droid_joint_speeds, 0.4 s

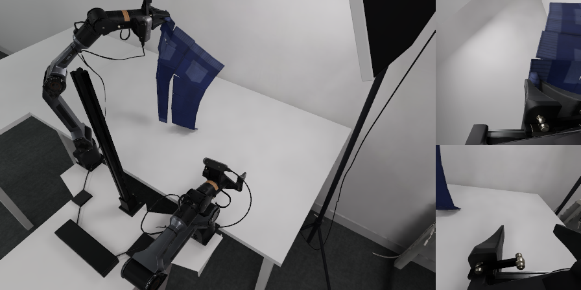R joints 0 1 1 2 20 -6, 179 -289 144, 94 2 -33, 5 -99 11, 100. L joints -40 80 -114 20 47 90, 343 97 549, 90 -41 -14, -1 31 -95, 12. Camera -423 -622 1002, 58 37 -73, 55 -83 1

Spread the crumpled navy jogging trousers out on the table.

[0.00, 0.00, 0.00, 0.00, 0.00, 0.00, 0.00, -0.38, -0.40, 0.51, 0.42, 0.30, -0.46, 1.00]
